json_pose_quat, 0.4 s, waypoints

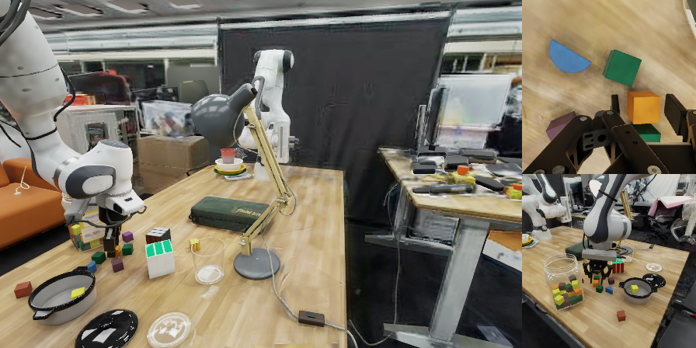R 526 255 27, -4 22 -98, 69 71 13, 48. Camera 144 -467 493, 84 46 -30, 48 -88 2
{"arm": {"position": [0.526, 0.255, 0.027], "rotation": [0.061, -0.371, -0.922, -0.093], "gripper": 0.048}}

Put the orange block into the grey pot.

{"arm": {"position": [0.529, 0.255, 0.024], "rotation": [0.054, -0.365, -0.924, -0.096], "gripper": 0.000}}
